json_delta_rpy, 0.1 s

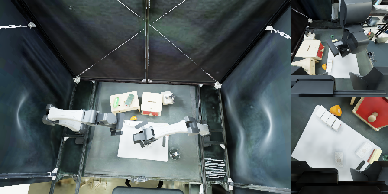R -88 -44 83, 18 9 -98, 48 -88 1, 74. L -24 127 234, -4 -73 -68, -100 7 -1, 74. Camera -275 -29 1353, 38 1 -92, 2 -100 0

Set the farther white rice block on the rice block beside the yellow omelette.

{"right": {"position": {"x": 0.3, "y": 1.6, "z": -7.4}, "rotation": {"roll": 0.3, "pitch": 0.1, "yaw": 0.4}}}
